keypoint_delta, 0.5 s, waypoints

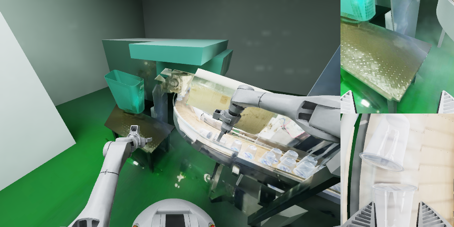R 339 594 629, -1 97 24, 60 -18 78, 60. L -197 624 639, 2 62 78, 100 0 -2, 119. Base. Camera 640, 0 54 84, 100 0 0

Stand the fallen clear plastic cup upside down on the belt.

R506507494493497527492492514 L500500500 B500500500
